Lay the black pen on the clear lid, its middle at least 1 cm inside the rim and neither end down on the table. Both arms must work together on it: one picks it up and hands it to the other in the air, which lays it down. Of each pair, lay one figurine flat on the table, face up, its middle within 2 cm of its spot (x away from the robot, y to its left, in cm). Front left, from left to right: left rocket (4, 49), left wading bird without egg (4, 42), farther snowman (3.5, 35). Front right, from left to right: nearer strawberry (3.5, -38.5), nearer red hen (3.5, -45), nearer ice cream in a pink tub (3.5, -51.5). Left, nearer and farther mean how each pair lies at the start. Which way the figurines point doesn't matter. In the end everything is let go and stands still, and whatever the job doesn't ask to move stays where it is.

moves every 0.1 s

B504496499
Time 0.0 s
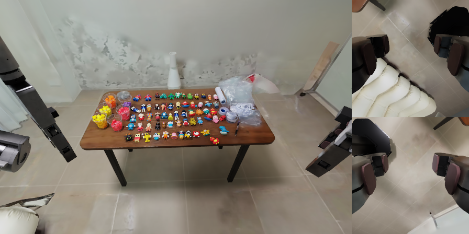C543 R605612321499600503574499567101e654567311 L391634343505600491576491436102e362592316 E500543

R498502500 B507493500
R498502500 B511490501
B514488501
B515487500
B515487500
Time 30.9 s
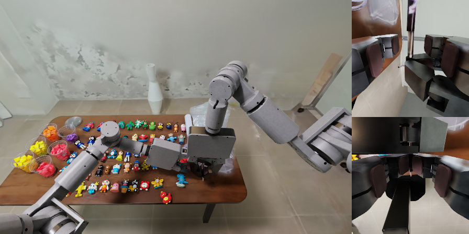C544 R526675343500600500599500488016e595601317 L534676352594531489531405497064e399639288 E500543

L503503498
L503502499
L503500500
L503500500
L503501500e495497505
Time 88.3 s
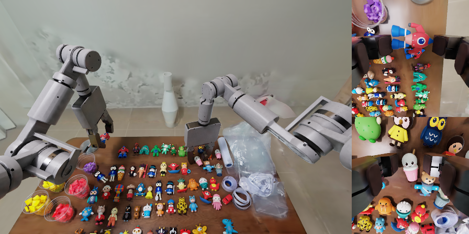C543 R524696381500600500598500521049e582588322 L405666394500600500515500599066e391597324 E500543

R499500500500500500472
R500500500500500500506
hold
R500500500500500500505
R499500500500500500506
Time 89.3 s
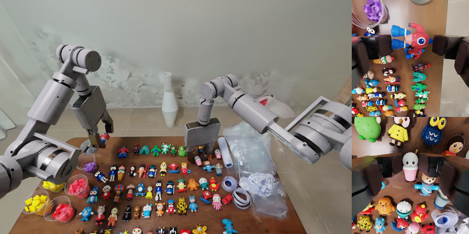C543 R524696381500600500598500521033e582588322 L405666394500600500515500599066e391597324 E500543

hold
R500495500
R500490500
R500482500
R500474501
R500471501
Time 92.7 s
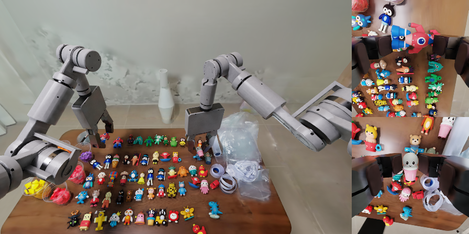C543 R528676375500600500597500523033e587580320 L409667387500600500514500599066e396598317 E500543

B484490500
B483490500
B483489501
B484489501
B484489500
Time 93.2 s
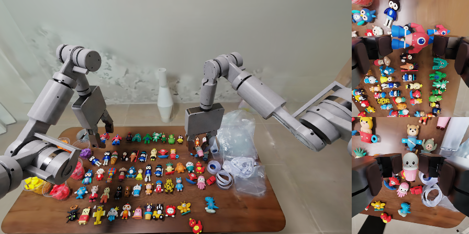C543 R529679376500600500598500521033e586583319 L410670389500600500515500599066e395601319 E500543

B484489500
B484489500
B484489500
B484489500
B484489500
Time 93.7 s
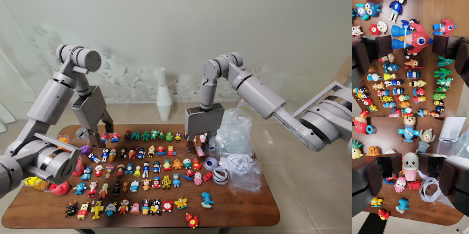C543 R529676378500600500597500522033e587580322 L409667390500600500514500599066e396598320 E500543

B483489501
B483489501
B483489500
B484489500
B484489500
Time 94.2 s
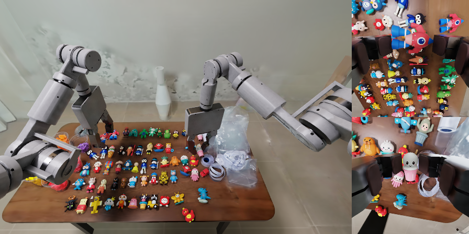C543 R529676375500600500597500522033e588580319 L410667387500600500514500599066e397598317 E500543

B488492500
B492495500
B496497500
hold
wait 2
L493500500501499500500e498503498
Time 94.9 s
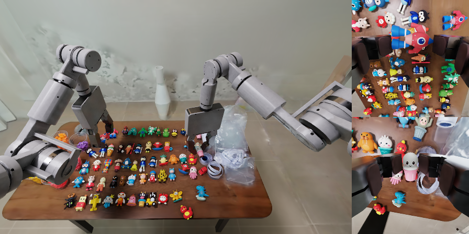C543 R528675377500600500597500523033e587579322 L409666389500600500513500599066e395598318 E500543

L473499498502495501500e492509495
L448498493503490502500e485516491
L423497486504485503500e480523486
L404497473505480504500e476527481
L394497456504476504500e473529476
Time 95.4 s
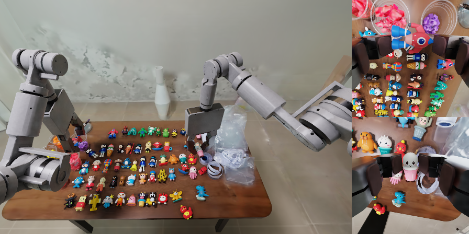C543 R528675377500600500597500523033e587579322 L371664379493600506487493599066e387608311 E500543

L390497438503473505500e473528474
L396495425503471506500e474527472
L411495418503472506500e476524472
L429494419502475506500e480520475
L453495435501481504500e485513481
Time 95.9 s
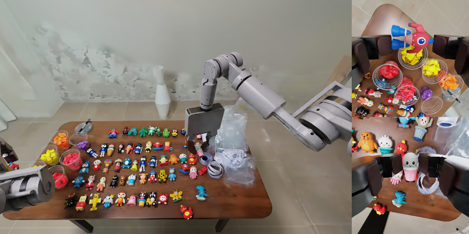C543 R528675377500600500597500523033e587579322 L324661339480598504443485580066e375620298 E500543

L475497461500489502500e491507489
L491499486500496501500e497502496
L498500498
hold
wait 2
L502516496498499498500e498506492
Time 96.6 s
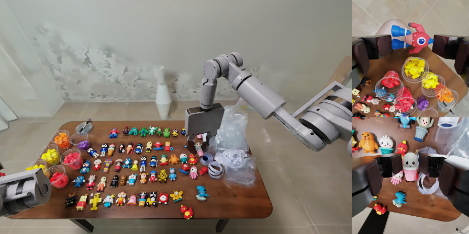C543 R528675377500600500597500523033e587579322 L320662332479598502437484576066e372623295 E500543

L509551486495496492500e493520474
L516574475493494488500e489527461
L515561474493494490500e491521466
L507527486496497495500e496508486
L501505496
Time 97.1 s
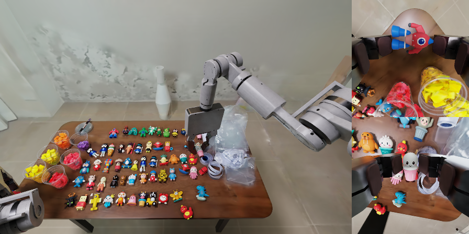C543 R528675377500600500597500523033e587579322 L325686324493599493430500572066e369631282 E500543

hold
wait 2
L498506500
L497511500
L497510500
L499511499
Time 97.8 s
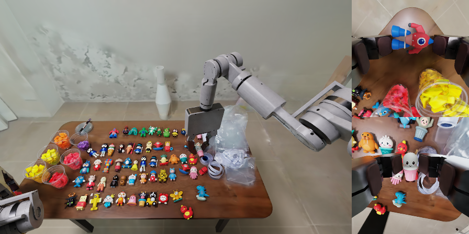C543 R528675377500600500597500523033e587579322 L324689325493599493430500572066e369632281 E500543

L500513499e511505498
L501510499e512503501
L502507501
L500506500
L500505499
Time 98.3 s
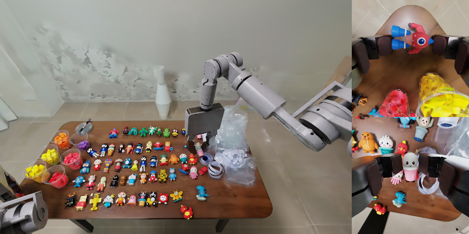C543 R528675377500600500597500523033e587579322 L324694325493599493430500572066e372633281 E500543

L501503500
L501502500500500500513e508500503
L500501500500500500513e509500504
L501500501500500500514
L500500500500500500509
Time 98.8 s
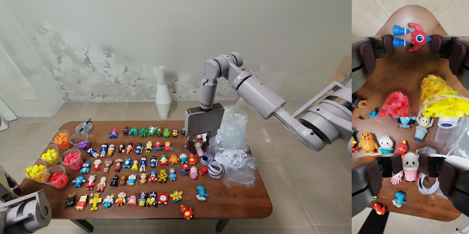C543 R528675377500600500597500523033e587579322 L324695324493599493430500572081e375633281 E500543

L501500500500500500513
L500500500500500500510
L500500500500500500510
L500500500500500500506e508499505
Le509499506
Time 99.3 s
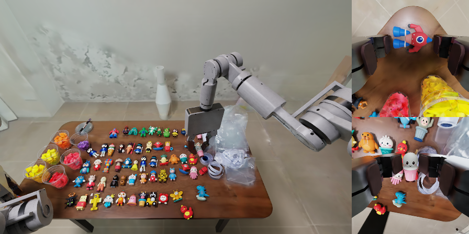C543 R528675377500600500597500523033e587579322 L324695324492599493430500572099e376633282 E500543

L501499501
L500495500
L500492500
L500471500
L499451500
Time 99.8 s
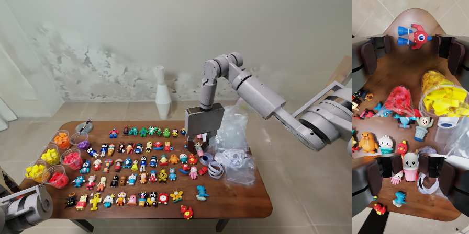C543 R528675377500600500597500523033e587579322 L325686323493599492430501572100e375630286 E500543

L498446503e495474531
L499446503e497471532
L500464503
L500483503
L501489501
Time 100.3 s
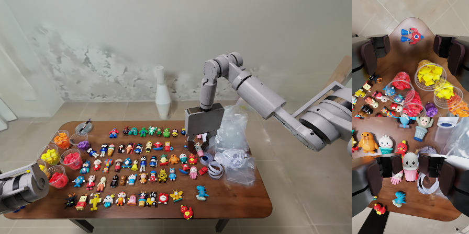C543 R528675377500600500597500523033e587579322 L324667324493599493430500572100e371620296 E500543

L500489500
L500494500e508494509
Le510496507
L503500501
hold
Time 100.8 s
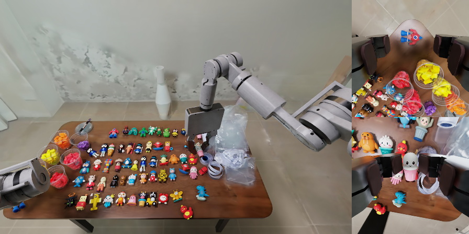C543 R528675377500600500597500523033e588579322 L324665324492599493430500572100e372618299 E500543

hold
R501497504502500500500e503499501
R503488515505499501500e512495503
R506477528510496501500e521487505
R509468534514494501500e532481507
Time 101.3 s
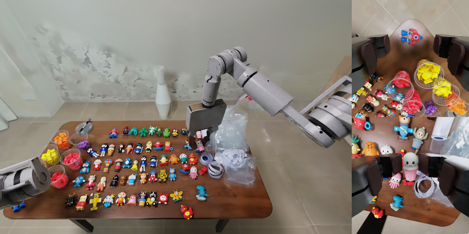C543 R529669384498599510596499526033e595575323 L324665324493599493430500572100e373618299 E500543

R514465529514493500500e541475506
R518467516513491499500e547470504
R524475499511489499500e554466500
R533488477506489498500e558463495
R543501455500490496500e557461489
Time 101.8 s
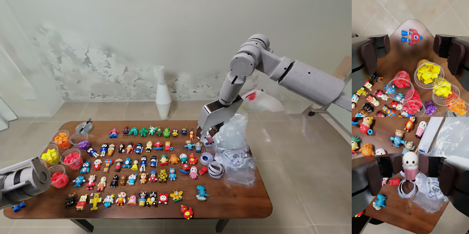C543 R540657382495597526590493543033e621559323 L324665324493599493430500572100e373618299 E500543

R550513435495492496500e555462484
R556520422492495496500e553464479
R556522412489497496500e548469477
R554519413488500497500e541473476
R545514420488502498500e534479477
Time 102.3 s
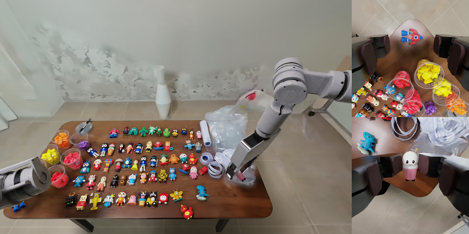C543 R567667337499600507587497550033e645543312 L324665324493599493430500572100e373618299 E500543

R534510437490502498500e525485482
R520505464494501499500e514491489
R508502486e506496495
R502500498
hold
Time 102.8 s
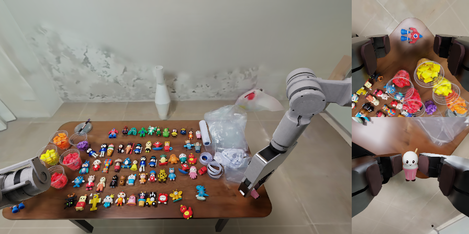C543 R574669324500600500587500548033e651539308 L324665324493599493430500572100e373618299 E500543

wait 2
R500506500
R499512500
R499514500
R500510499
R501510499
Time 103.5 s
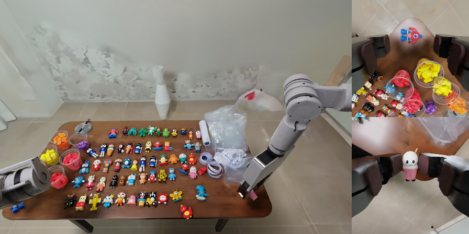C543 R574674324500600500587500549033e651541309 L324665324493599493430500572100e373618299 E500543

R500512500
R500514499e497500502
R500514499e496500502
R501514500
R500512500
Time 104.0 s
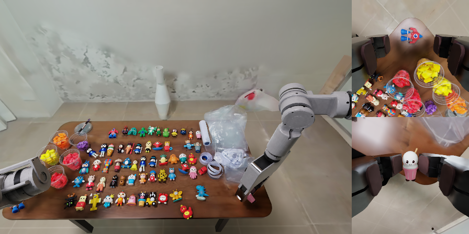C543 R574681324500600500587500549033e650543310 L324665324493599493430500572100e373618299 E500543

R501511499
R500513500
R500514500
R500514499
R500514499
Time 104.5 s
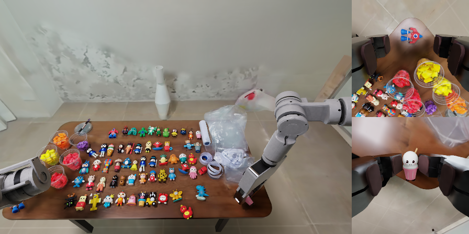C543 R574688324500600500587500549033e649547312 L324665324493599493430500572100e373618299 E500543

R500512499e496500502
R500512499e496499502
R501512501
R501510500
R500507499
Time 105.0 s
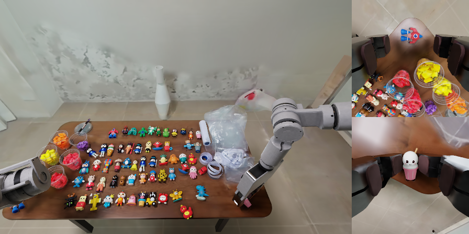C543 R574694324500600500587500549033e647548313 L324665324493599493430500572100e373618299 E500543

R500507500
R500505500
R500503499
R500501500500501500514
R500500500500501500514
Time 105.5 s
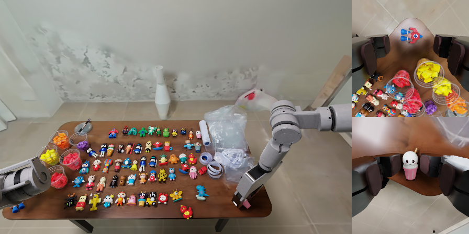C543 R574695324500600500588500548041e647550313 L324665324493599493430500572100e373618299 E500543

R500500500500500500517
R500501500500500500519
R500500500
Re498493500
R500495500e498490500
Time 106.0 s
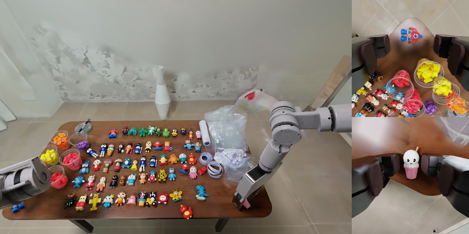C543 R574696324500600499588500548055e646548313 L324665324493599493430500572100e373618299 E500543

R501491501
R500483501
R500476500
R500480501501500500540
R500488501501500500540
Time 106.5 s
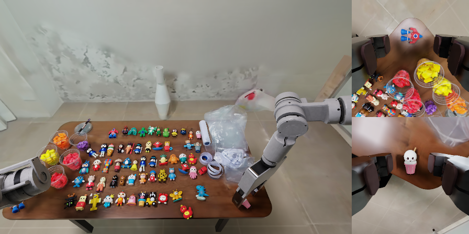C543 R574687324500600500588500548091e647543312 L324665324493599493430500572100e373618299 E500543

R499490501500500500517
R499489501500500500506
R500493500
hold
hold
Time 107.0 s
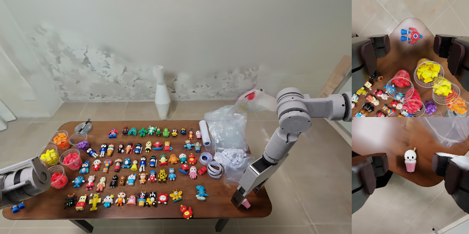C543 R574684324500600500588500548101e646541312 L324665324493599493430500572100e373618299 E500543

hold
R495501501e497500502
R483501502500498500500e484499509
R468500503500496500500e468498516
R454500503500496500500e454497520
R441501499500495500500e440498522
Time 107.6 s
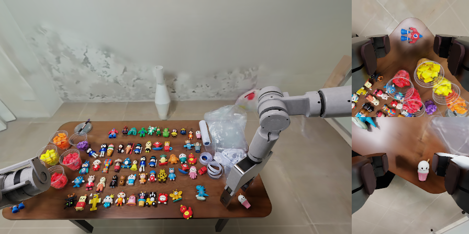C543 R559684325501600500585499553101e632540318 L324665324493599493430500572100e373618299 E500543

R432501493500493499500e430499520
R428501487500493500500e427500514
R428501482500494500500e429500507
R433502477500494500500e432500502
R441502474500494501500e442500497
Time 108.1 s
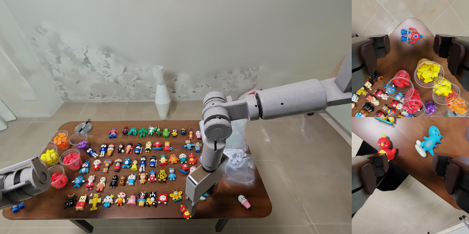C543 R522684317501600500579500562101e598540323 L324665324493599493430500572100e373618299 E500543

R457501478500496500500e457500495
R475500486500497500500e473501496
R490500494e491500498
hold
hold
